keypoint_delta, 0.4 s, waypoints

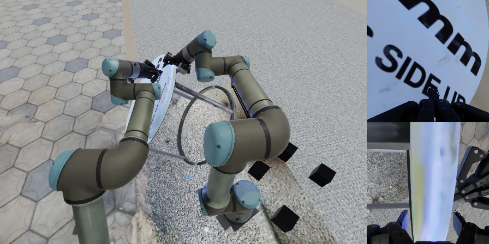R -72 586 853, -56 72 41, -80 -59 -7, 69. L -130 607 851, 57 52 64, -40 -51 77, 1. Camera 1321, 0 77 63, 100 0 0

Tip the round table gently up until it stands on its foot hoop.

R497504501496498499503503500 L504500500503502496500498502
